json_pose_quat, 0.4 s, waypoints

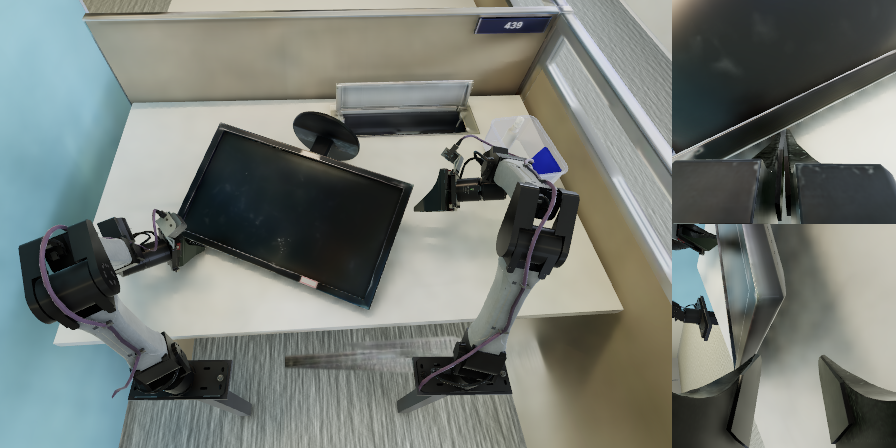R 389 -253 104, 22 89 -40, 47 -45 -75, 51. L 320 322 19, 57 -73 -38, -78 -63 4, 0. Camera -134 -8 870, 52 -3 -85, -2 -100 2
{"right": {"position": [0.389, -0.253, 0.104], "rotation": [0.500, -0.822, -0.151, -0.226], "gripper": 0.051}, "left": {"position": [0.320, 0.322, 0.019], "rotation": [0.253, 0.753, -0.349, 0.497], "gripper": 0.000}}

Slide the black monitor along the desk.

{"right": {"position": [0.401, -0.258, 0.116], "rotation": [0.530, -0.814, -0.047, -0.234], "gripper": 0.062}, "left": {"position": [0.345, 0.326, 0.034], "rotation": [0.223, 0.721, -0.387, 0.531]}}
